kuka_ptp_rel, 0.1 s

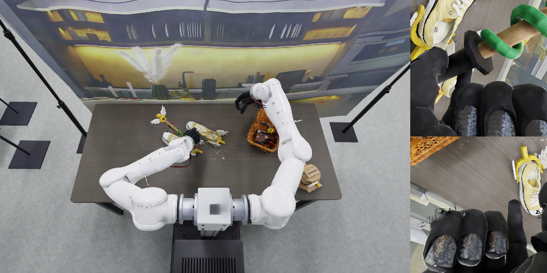R joints -17 -57 35 -60 -18 -17 69, 566 -178 300, -53 36 -77, -84 -16 51, 27, tips 2 -138 203, 5 -168 194, 2 -128 109, 15 -127 98, 24 -125 89. L joints 53 -43 -29 -120 76 -6 -51, 435 110 187, 6 23 -97, 91 -42 -4, 19, tips -10 145 189, -4 166 184, -18 123 105, -6 123 92, 0 126 80. Camera -151 42 1347, 47 -2 -88, 0 -100 2

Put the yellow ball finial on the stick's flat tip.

R: GRIP(29.6)
L: PTP_REL {A1 1.42, A2 2.36, A3 -1.60, A4 -0.58, A5 -2.42, A6 1.84, A7 1.77}
L: GRIP(0.0)
